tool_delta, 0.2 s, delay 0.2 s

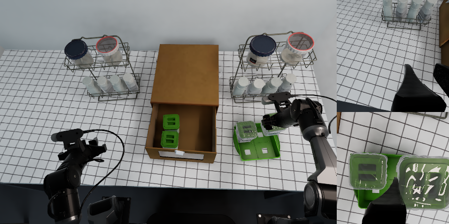R 345 776 329, 1 97 24, 99 -4 11, 70. L -330 662 233, -12 71 69, 99 1 17, 35. Camera 915, -8 89 45, 100 9 0

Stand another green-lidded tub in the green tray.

R504496496502502501459 L500500500500500500499
